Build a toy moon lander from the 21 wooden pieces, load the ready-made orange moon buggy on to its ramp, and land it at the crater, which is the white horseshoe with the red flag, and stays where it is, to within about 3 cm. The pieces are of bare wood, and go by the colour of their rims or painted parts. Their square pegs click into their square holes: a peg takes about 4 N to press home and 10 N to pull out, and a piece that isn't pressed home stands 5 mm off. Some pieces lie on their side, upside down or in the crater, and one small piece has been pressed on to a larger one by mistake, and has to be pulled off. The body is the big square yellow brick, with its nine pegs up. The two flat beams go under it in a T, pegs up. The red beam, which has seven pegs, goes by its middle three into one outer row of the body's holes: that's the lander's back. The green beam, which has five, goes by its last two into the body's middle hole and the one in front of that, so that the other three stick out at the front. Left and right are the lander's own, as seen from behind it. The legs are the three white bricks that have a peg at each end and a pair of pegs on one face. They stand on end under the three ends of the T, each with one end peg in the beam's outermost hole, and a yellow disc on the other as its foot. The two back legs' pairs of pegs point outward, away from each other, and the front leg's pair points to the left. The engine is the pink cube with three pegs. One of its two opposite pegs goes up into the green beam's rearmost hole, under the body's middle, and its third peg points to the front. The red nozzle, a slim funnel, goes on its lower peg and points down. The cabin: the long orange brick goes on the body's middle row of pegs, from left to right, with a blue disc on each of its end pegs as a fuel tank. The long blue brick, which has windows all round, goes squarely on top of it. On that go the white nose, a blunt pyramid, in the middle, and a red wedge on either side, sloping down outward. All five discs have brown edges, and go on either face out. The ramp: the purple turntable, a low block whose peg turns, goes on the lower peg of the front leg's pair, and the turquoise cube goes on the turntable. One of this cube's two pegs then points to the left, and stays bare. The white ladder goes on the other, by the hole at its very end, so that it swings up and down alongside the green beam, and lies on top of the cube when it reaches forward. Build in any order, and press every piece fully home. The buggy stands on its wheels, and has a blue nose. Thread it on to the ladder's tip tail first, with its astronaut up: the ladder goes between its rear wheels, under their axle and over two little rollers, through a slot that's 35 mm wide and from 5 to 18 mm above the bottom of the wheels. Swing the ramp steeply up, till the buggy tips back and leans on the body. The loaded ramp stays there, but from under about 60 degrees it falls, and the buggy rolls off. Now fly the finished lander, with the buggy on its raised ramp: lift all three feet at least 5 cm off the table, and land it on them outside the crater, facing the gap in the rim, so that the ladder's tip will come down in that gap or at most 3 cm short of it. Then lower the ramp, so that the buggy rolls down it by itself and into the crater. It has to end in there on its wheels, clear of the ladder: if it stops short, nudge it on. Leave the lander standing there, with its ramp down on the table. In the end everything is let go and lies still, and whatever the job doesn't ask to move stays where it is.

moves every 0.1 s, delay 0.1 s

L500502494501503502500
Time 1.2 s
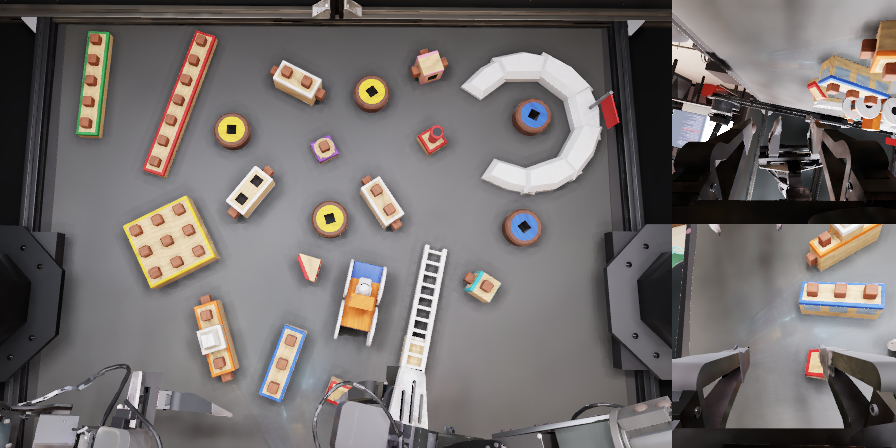C582 R504660208429570494487478403056 L474655204588546487505520598057

L501504488502506503500
L502505477504513506500
L504505470505517507500
L502507466508522509500
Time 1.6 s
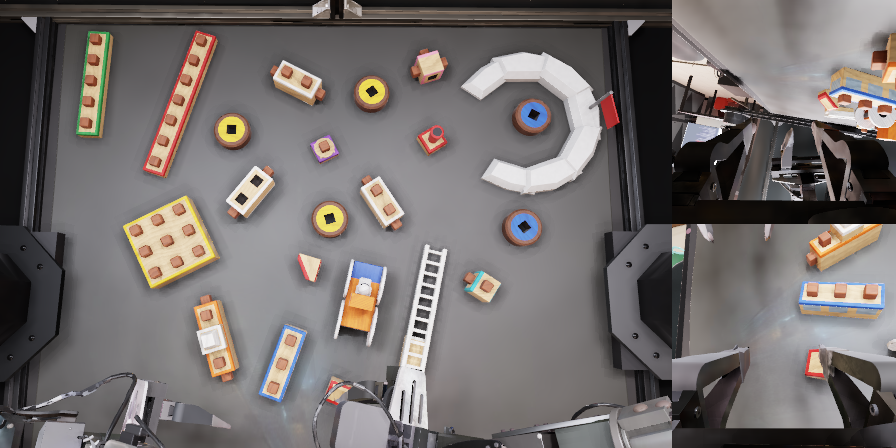C582 R504660208429570494487478403056 L473659196579555475520516597057

L501509464511526511500
L499509469513528512500
L497509476514528512500
L496508488516527511500
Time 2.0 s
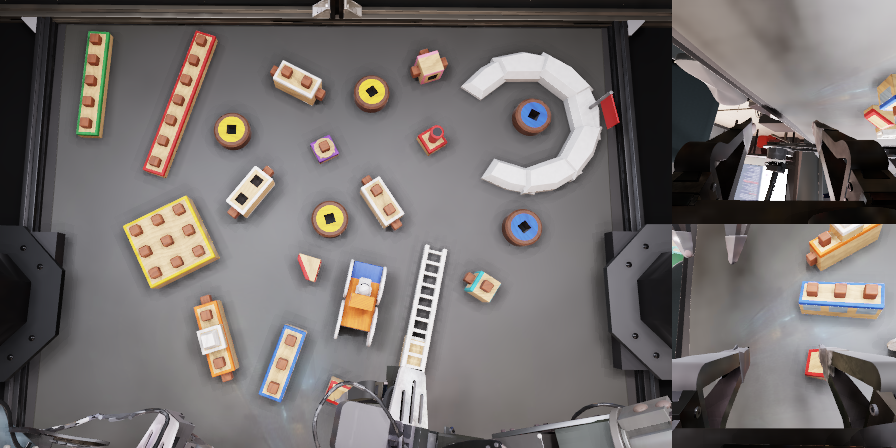C582 R504660208429570494487478403056 L470664186557572461550507586057

L497507495517526511500
L498506506519525511500
L498504514521524511500
L499501525523522511500
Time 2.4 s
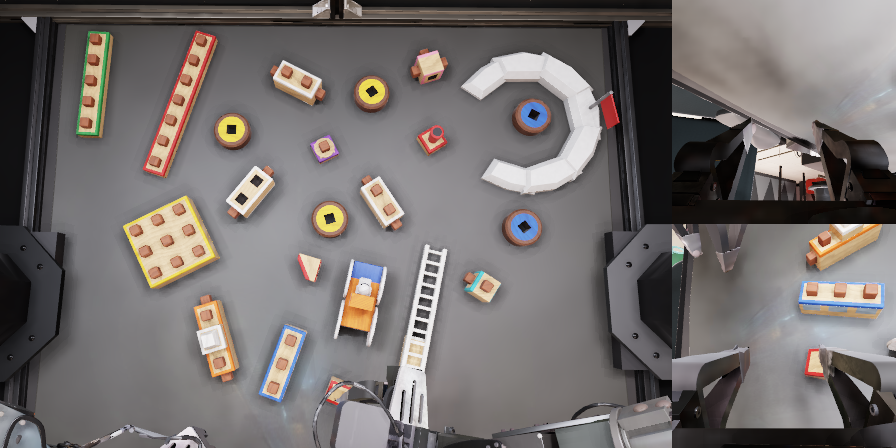C582 R504660208429570494487479403056 L466668187534587464572500569057

L501498532523521511500
L503494542525519512500
L504490549525517512500
L506484556527515513500
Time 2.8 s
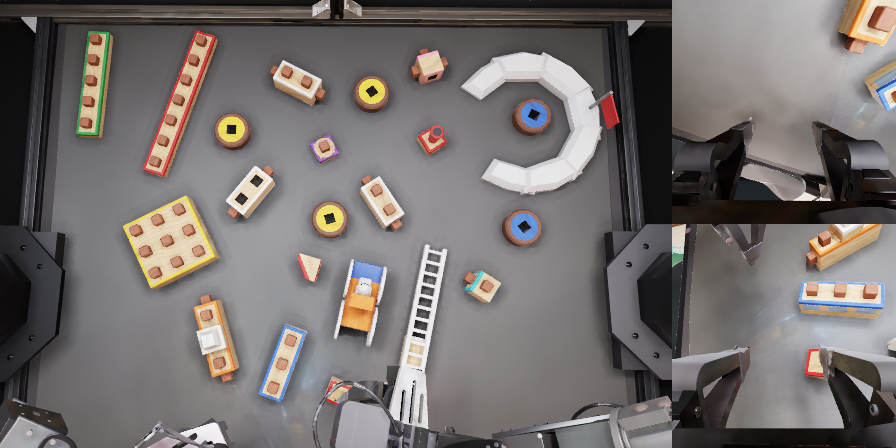C582 R504660208429570494487479403056 L464668203509599490590497544057

L506479561527513513500
L507479559525509512500
L507480555522507511500
L506492541516504507500
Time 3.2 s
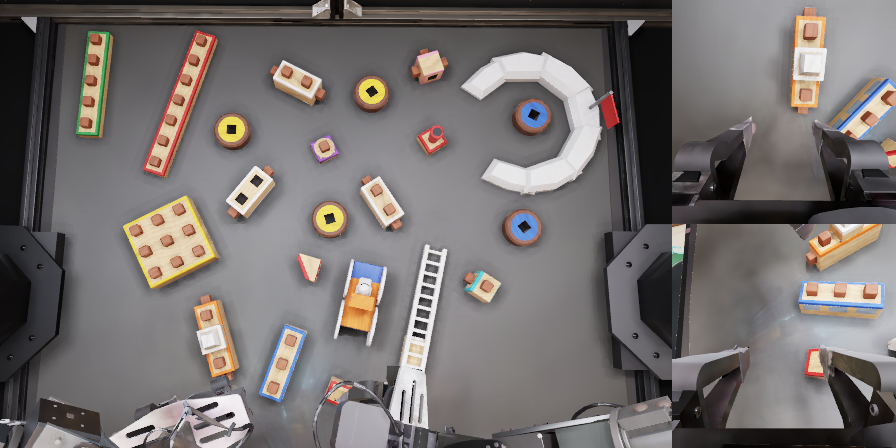C582 R504660208429570494487479403056 L464663221493598517595501532057

L504504530510502504500
L504510516504500501500
L503511510
L501507506
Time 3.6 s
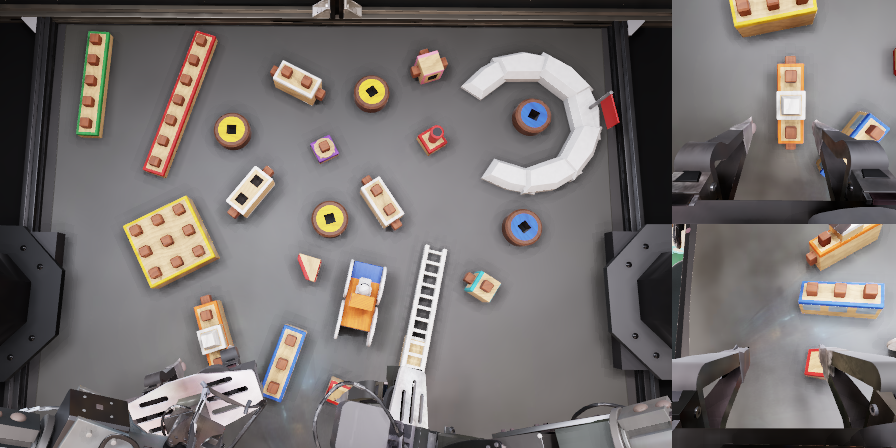C582 R504660208429570494487479403056 L464666227490596525595502530057

L502501504
L502499503
L501498503
L501498503
L501498503
L501498503
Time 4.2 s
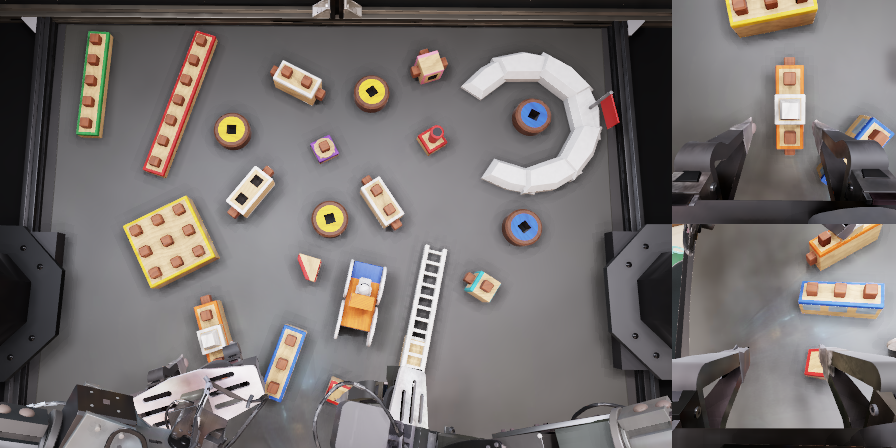C582 R504660208429570494487479403056 L464667228490596525595502531057

L501498501
L501498500
L501498499
L500498500
L501497499
L501498500
hold
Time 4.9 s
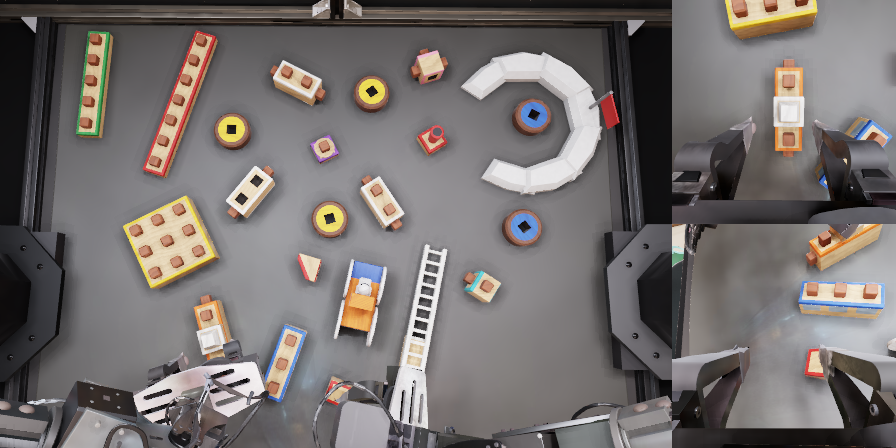C582 R504660208429570494487479403056 L464667229490596525595502531057

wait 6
L500506501
L499512503
L498518504
L497520505
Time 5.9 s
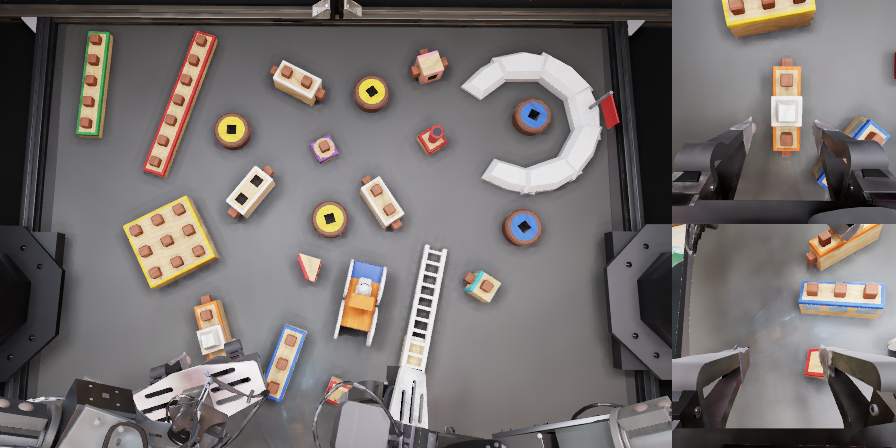C582 R504660208429570494487479403056 L465669229492597524595500531057

L496520506
L496515504
L496514504
L497513503
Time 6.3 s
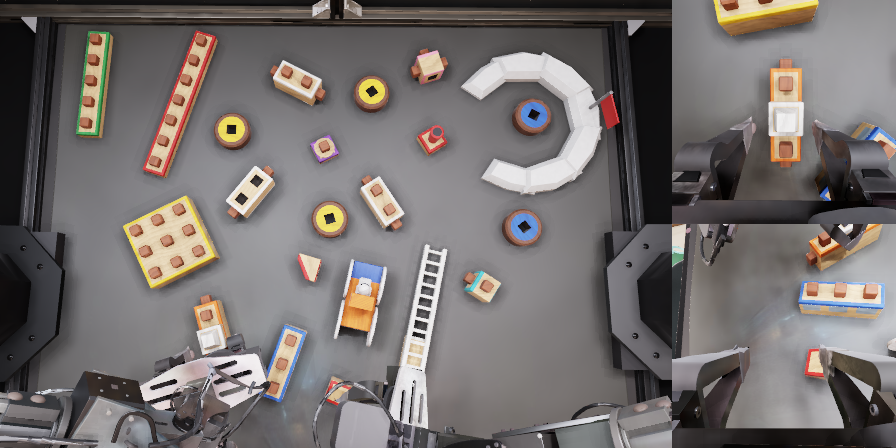C582 R504660208429570494487479403056 L465673230492597524595500531057

L496515503
L496513503
L496512503
L496512504
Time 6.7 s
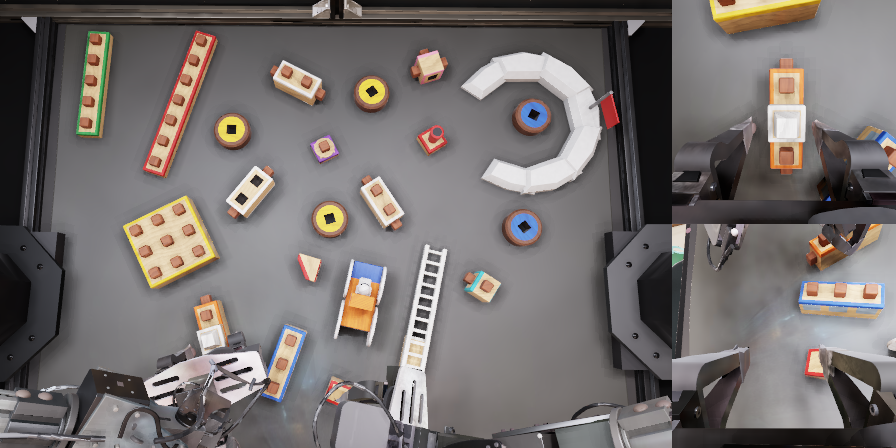C582 R504660208429570494487479403056 L464675230492597524595500531057

L496510504
L496508503
L497507501
L496506502
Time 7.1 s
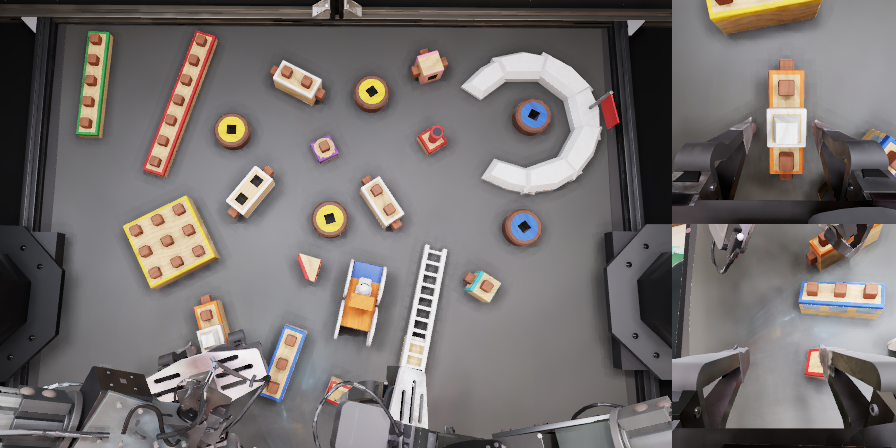C582 R504660208429570494487479403056 L464677231491597524595501531057

L497505501
L498502501
hold
hold
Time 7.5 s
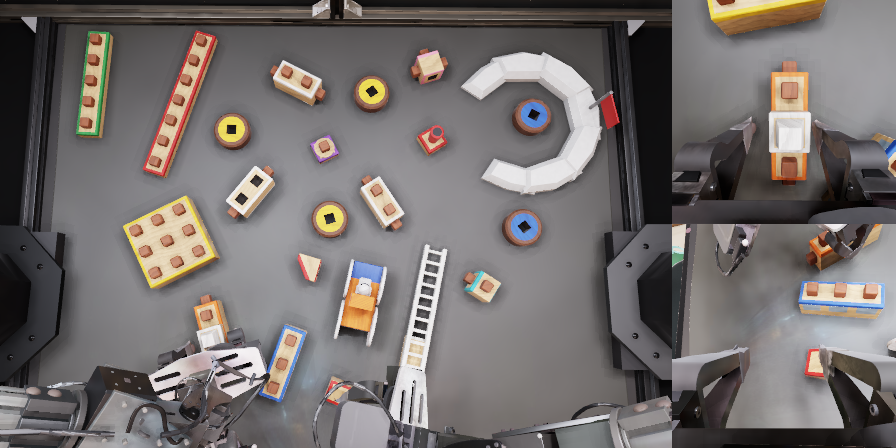C582 R504660208429570494487479403056 L463678231490596525595502531057

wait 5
L500500499500501500460
L500500500500500500460
L500500500500500500460
L500500500500500500469
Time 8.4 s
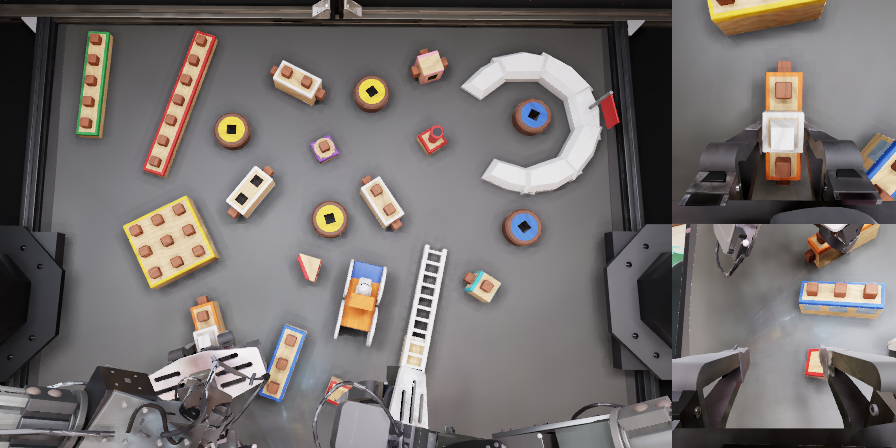C582 R504660208429570494487478403056 L463678231490596525595501531031

L500500500500500500469
L500500500500500500469
L501493500
L501485499
L503474502499506499490
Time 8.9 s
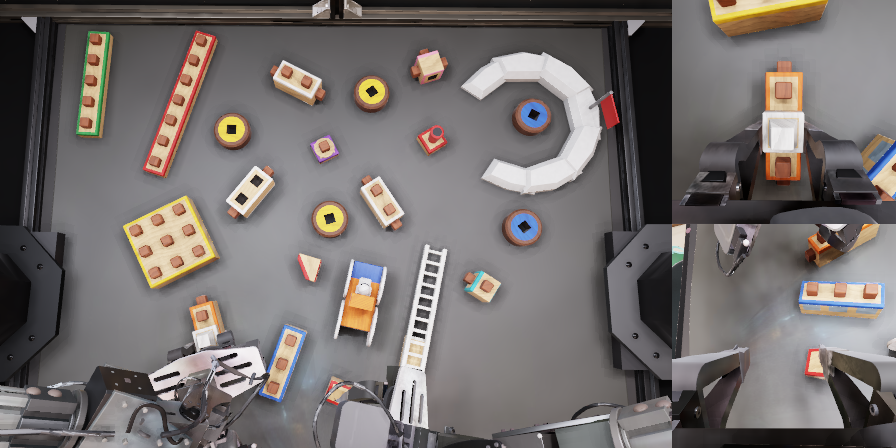C582 R504660208429570494487478403056 L462677232488596526595503532031

L508463503498512498490
L510468509497522497490
L512476513497529497490
L511486515498532497490
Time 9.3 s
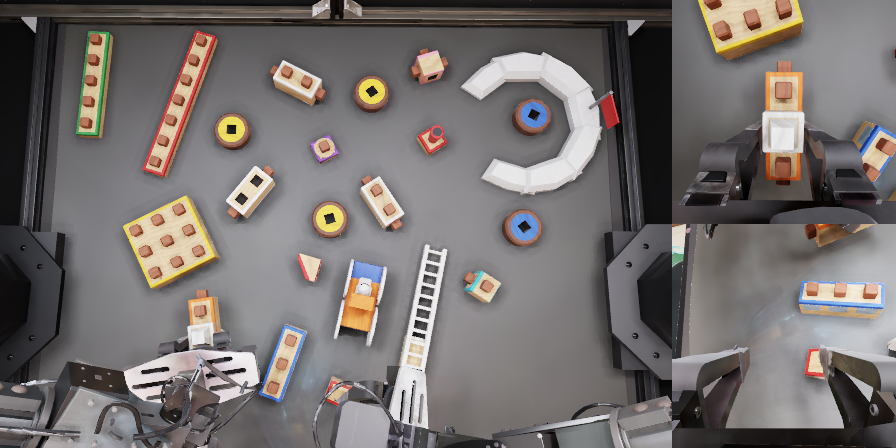C582 R504660208429570494487478403056 L464668234495597525600504507031

L508492516499532498490
L507495513499529498490
L506496512500526498490
L506500509501521497490
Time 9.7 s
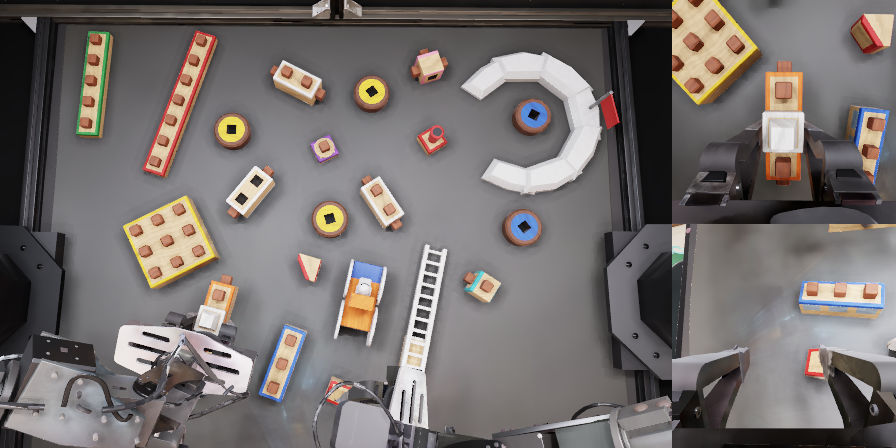C582 R504660208429570494487478403056 L466667239504597523595503469031

L505504508501519498490
L504511506501514498490
L504514505500509498490
L502516502500505499490
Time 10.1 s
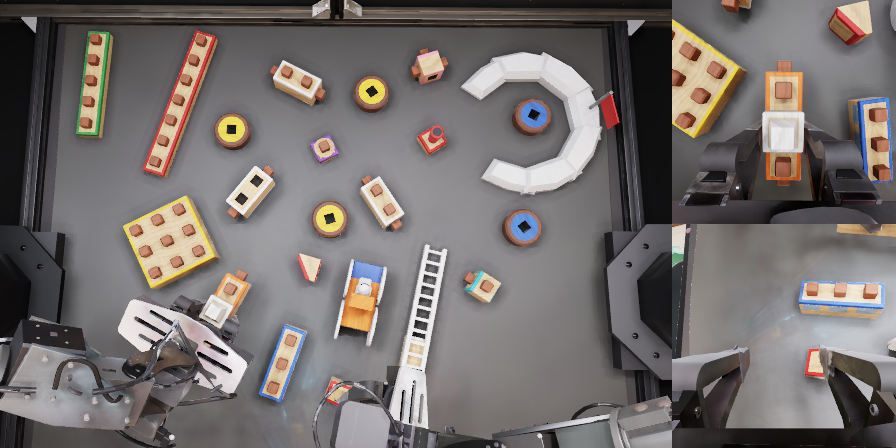C582 R504660208429570494487478403056 L468670241511597523588501452031

L500516501
L499513502
L500510501
L500506501
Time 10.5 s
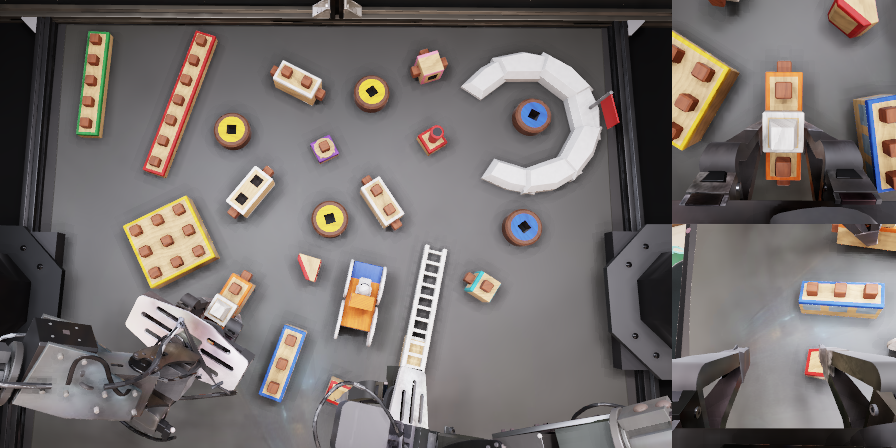C582 R504660208429570494487478403056 L468675241512597523587501450031

L500504501
L500502501
L500501502
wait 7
L502502500
L503505500
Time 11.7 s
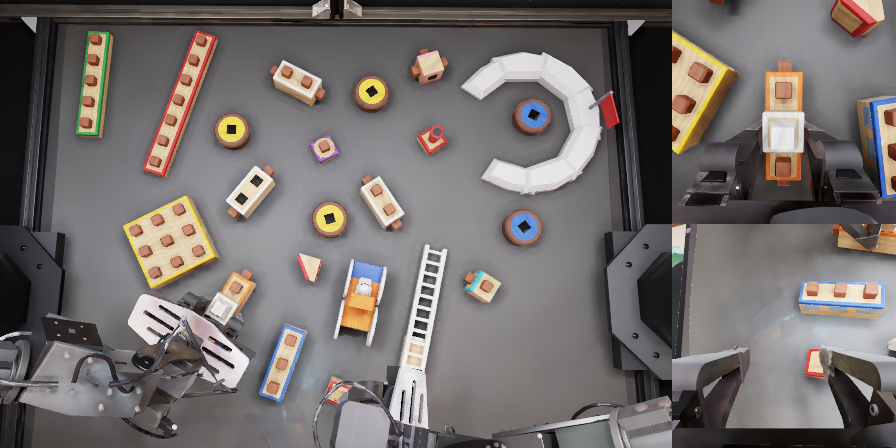C582 R504660208429570494487478403056 L468676241511597523587502450031

L503505500
L504503500
L503503499
L503502499
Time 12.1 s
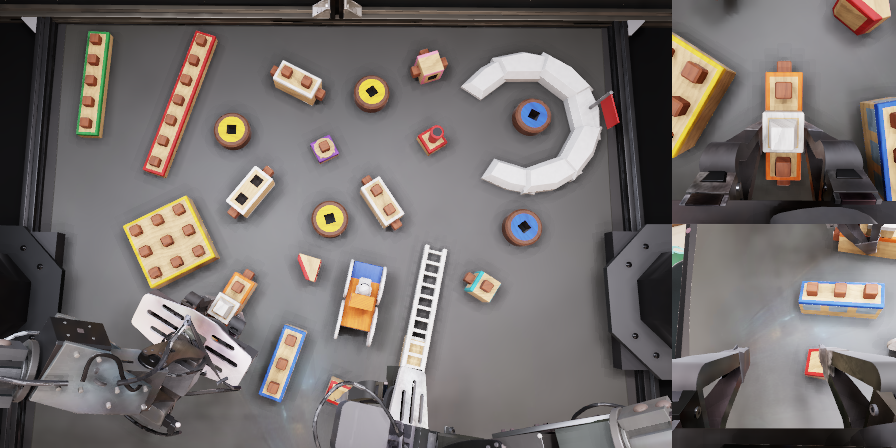C582 R504660208429570494487478403056 L468678241511597523587502451031

L503501499
L502501499
L502501499
L502501499
L502501499
L502501499
L502501499
L502501499
L502501499
L502501499
L502501499
L502501499
L502501499
L502501499500500499514
L502501499500500499509
L501501499500501499507
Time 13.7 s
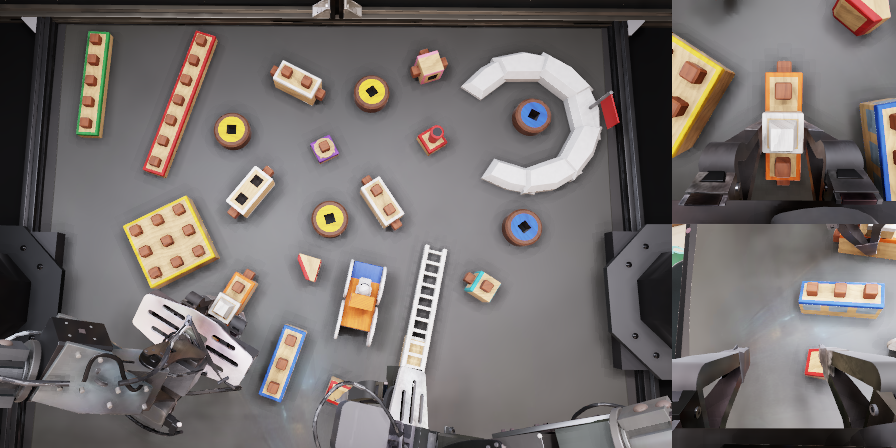C582 R504660208429570494487478403056 L468678241512597523587501451040

hold
hold
hold
L500492498500500500510
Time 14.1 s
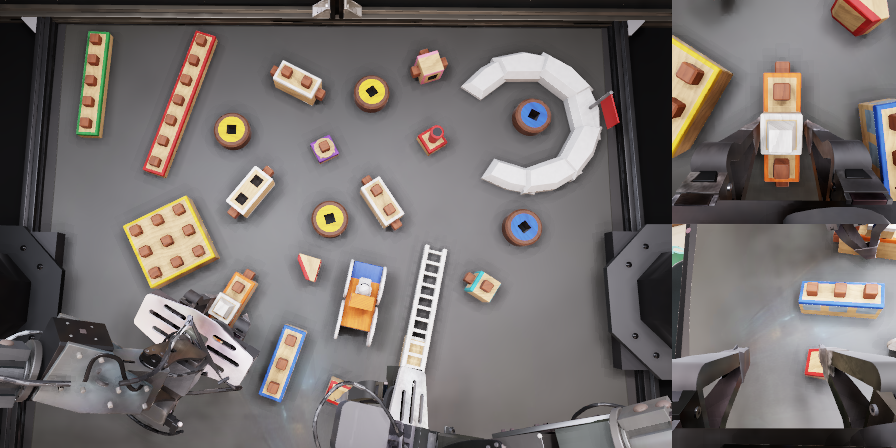C582 R504660208429570494487478403056 L468678241512597523587501451040

L501485496500500500510
L500470493500500499507
L501457487
R495498505499504500500 L496455479
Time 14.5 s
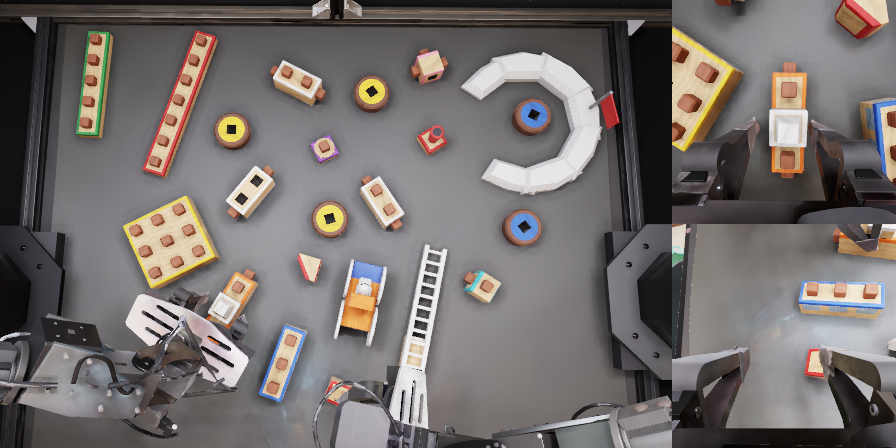C582 R504660208429570494487478403056 L467671241510597524587503452050

R489497509498508500500 L491458474501501497500
R480493518496515500500 L489474472502501496500
R474493527494521499500 L489488472502502496500
R469493537491528498500 L492498478502502497506
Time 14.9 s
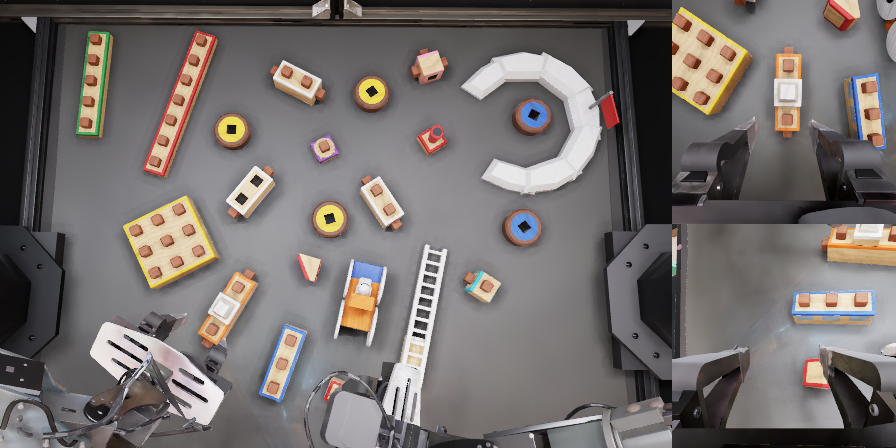C582 R499657212428570502474475407056 L463662232513596526587502451050

R466492542489533497500 L492502484502502497506
R468493544487535496500 L495501492
R472494543486536495500 L498500496
R477495539484535494500 L500499498
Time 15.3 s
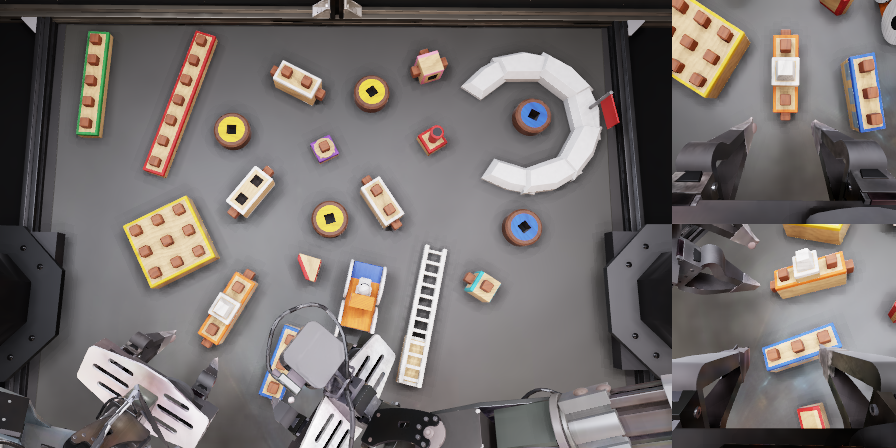C582 R487655229438576521434465434056 L461663229515595528587501450055

R480497535482533493500 L501498497
R483499531480532493500 L500498497
R485501528479531492500 L501498497
R487504522477529492500 L501498498
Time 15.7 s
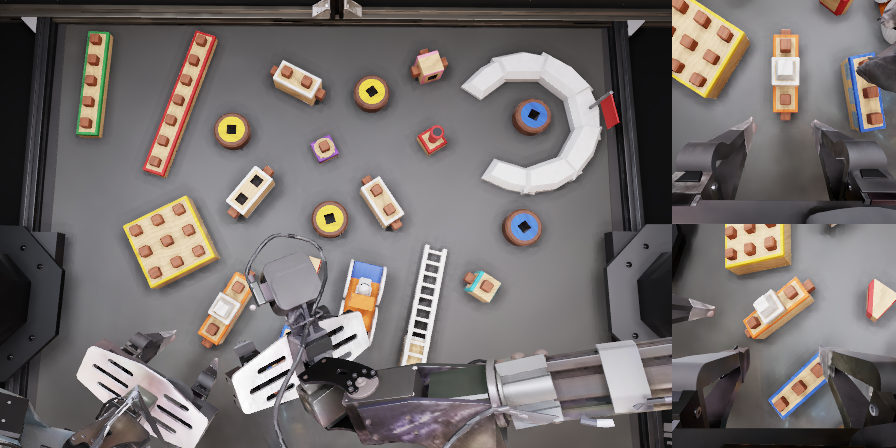C582 R481655239456587523411462474056 L461663229515595528587501450055

R487505518476528492500
R487505515474527491500 L501498499
R487506512473525491500
R486503509471523492500
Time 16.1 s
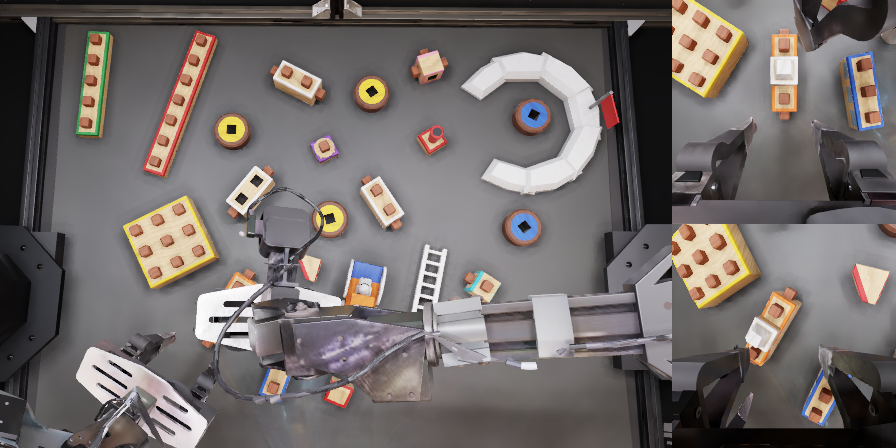C582 R478658244471595509405470510056 L461663229516595528587501450055

R486501508470522492500
R487497506473518493500
R489495504476514494500
R490492501480510497500
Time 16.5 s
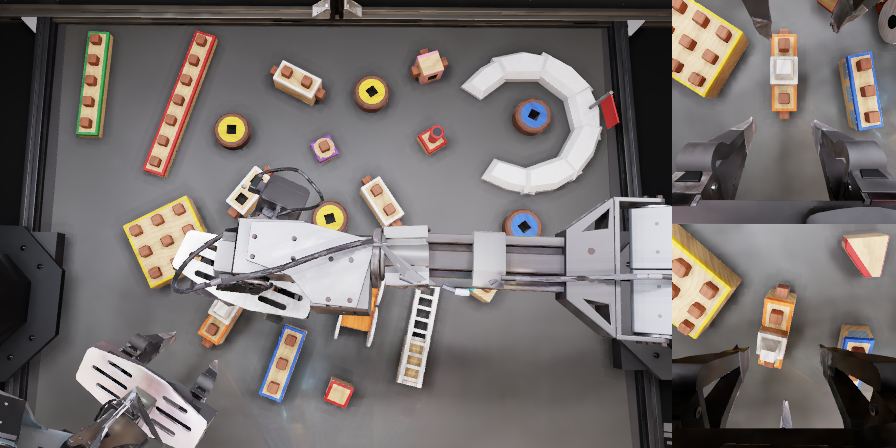C582 R474659247480597484409488539056 L461663229516595528587501450055

R492492501483508498500
R493491499487505499500
R495492500490504499500
R496493499494502500500
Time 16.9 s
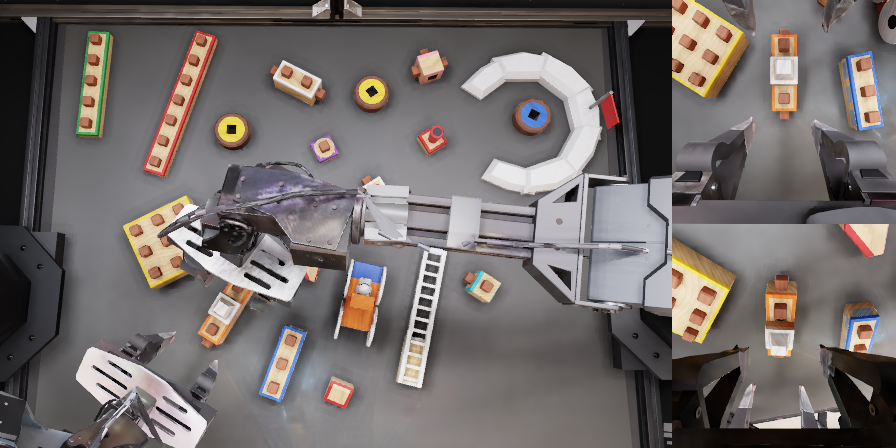C582 R472657247482594469412498547056 L461663229516595528587501450055

R497494500497501501500
R498495499
R498495499
R499495498
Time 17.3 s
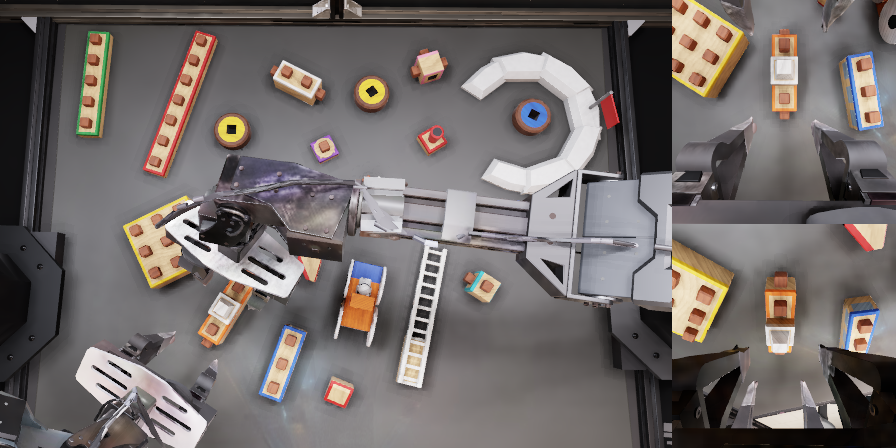C582 R472657247482593467412500547056 L461663229515595528587501450055

R498496500
R498496500
R499497501
hold
R500498501
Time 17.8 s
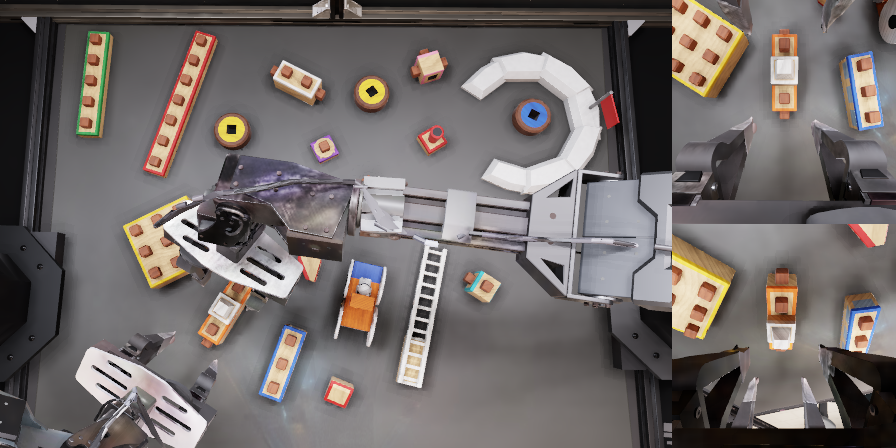C582 R471656247482593467412499547056 L461663229515595528587501450055

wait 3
R500498500
hold
R499505498 L501506501
R497509495 L503511503
R496519492500501500500 L503521506
R496527491 L501528510
R498527489 L500524511
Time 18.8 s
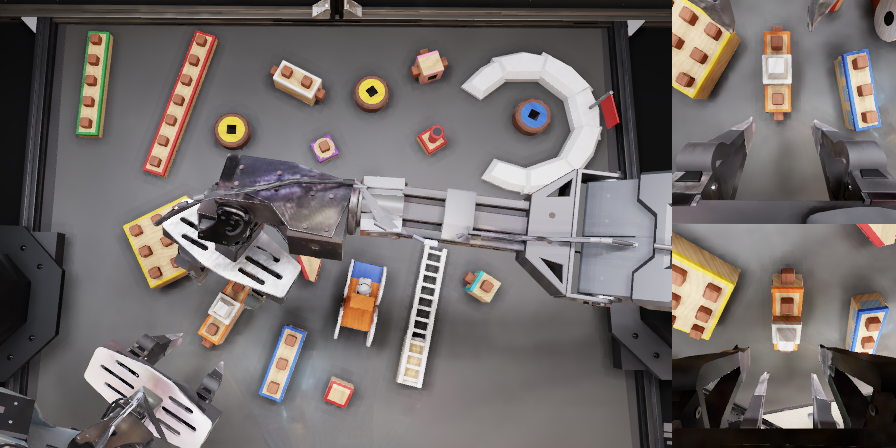C582 R470659247479592468413497549056 L463667229517595527586499449055

R498525486 L499522511
R499523487 L499520510
R499522487 L498519509
R500517490 L498514507
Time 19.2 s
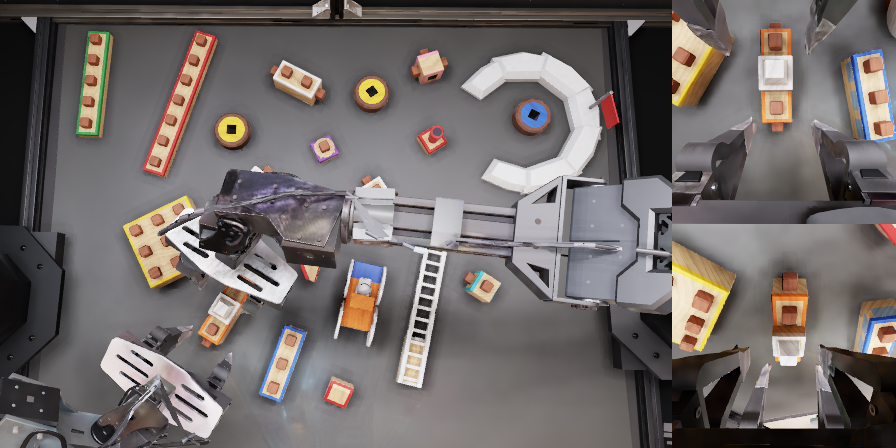C582 R468664245479592468413498549056 L464672230518595527586499449055

R501516490 L496512507
R501516490 L497512508
R501518490 L497514508
R501516490 L497511508
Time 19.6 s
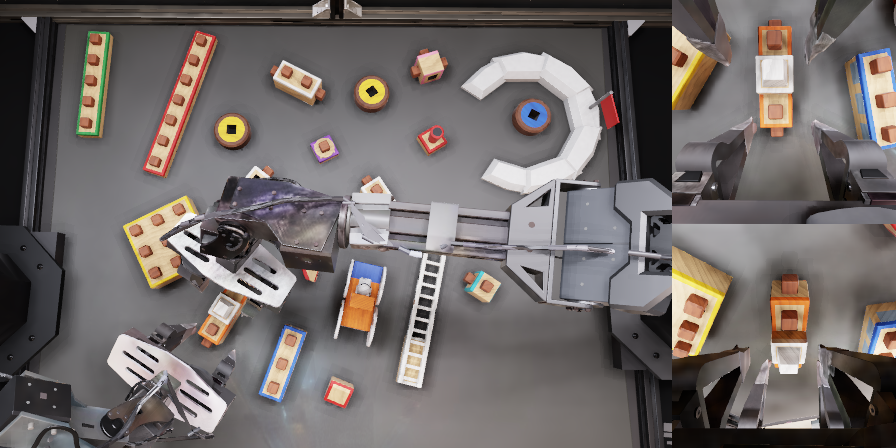C582 R468667245479592468413498550056 L464675231518595527586499449055

R501514490 L496511507
R501514490 L496511507
R501512490 L496509507
R502510491 L495507507
